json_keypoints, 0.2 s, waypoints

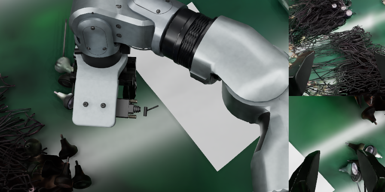R 242 -30 83, -43 12 -90, 39 92 -6, 46. L 221 288 191, 77 -29 -57, -34 -94 2, 82. Camera 150 -43 717, 13 -6 -99, -30 -95 2
{"right": {"points": [293.4, -44.8, 190.1, 229.1, -60.7, 84.7, 255.0, 0.1, 80.5]}, "left": {"points": [128.3, 322.7, 259.7, 203.4, 240.2, 192.4, 237.8, 335.9, 190.3]}}

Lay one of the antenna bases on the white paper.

{"right": {"points": [290.5, -25.1, 195.6, 239.0, -51.1, 85.4, 253.5, 12.5, 83.0]}, "left": {"points": [128.3, 322.7, 259.8, 203.5, 240.2, 192.4, 237.8, 336.0, 190.4]}}
